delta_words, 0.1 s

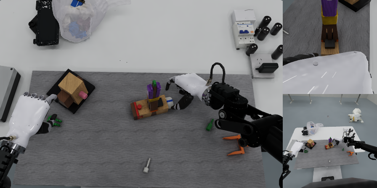R 95 880 326, -74 65 -19, -24 1 97, 58, tips -57 103 188, -61 181 203, -63 120 151, -83 124 141, -103 129 132. L -244 780 256, 50 77 39, 20 -54 82, 33, tips 36 111 188, 38 181 198, 43 127 147, 64 131 139, 85 135 132. Camera 977, 0 93 36, 100 0 0

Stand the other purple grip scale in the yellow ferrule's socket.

R left 4 down 7 tipaway 0 open 5t500500500i500500500m500500500 L right 0 tipaway 0 open 4t500500500i500500500m500500500
